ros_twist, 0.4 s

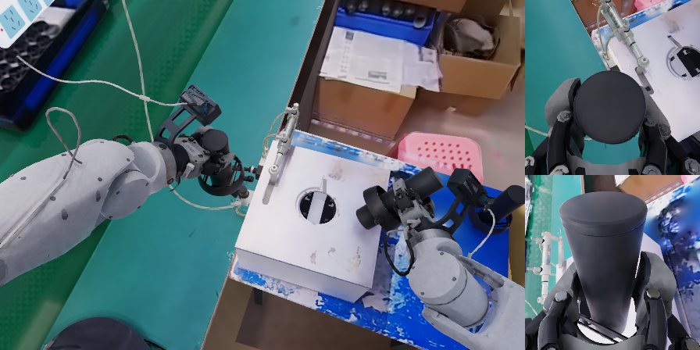R 523 -121 264, 88 19 -43, -13 -78 -62, 53. L 472 250 328, 74 -37 -56, -45 -89 0, 52. Camera 116 56 911, 48 15 -87, 30 -95 0

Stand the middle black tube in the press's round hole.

right_twist: {linear: {x: -0.019, y: 0.130, z: 0.046}, angular: {x: -0.36, y: -0.43, z: 0.31}}
right_gripper: {position: 0.011}
left_twist: {linear: {x: 0.024, y: 0.139, z: -0.014}, angular: {x: -0.02, y: 0.00, z: 0.25}}
left_gripper: {position: 0.012}
